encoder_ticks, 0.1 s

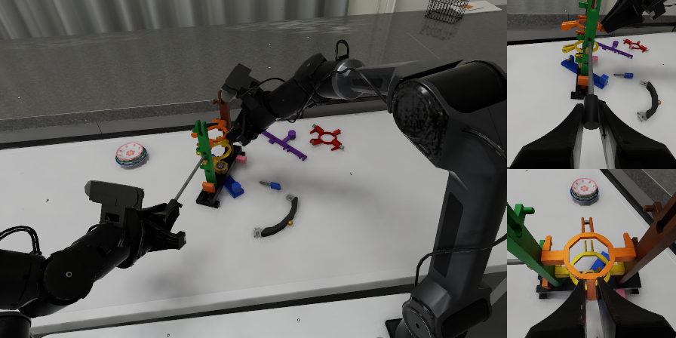R joints 18 106 -74 55 42 -82, 391 -25 141, 27 64 -72, 92 -39 0, 8. L joints -74 64 -13 -69 -44 33, 210 97 130, 82 -42 -39, -40 -91 12, 15. Camera -172 -31 582, 72 -4 -70, -9 -99 -4
2254,3254,1207,2672,2531,1110,8,1209,2780,1896,1265,1548,2423,15

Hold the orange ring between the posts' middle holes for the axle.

2251,3253,1209,2677,2532,1106,0,1209,2780,1896,1265,1548,2423,0
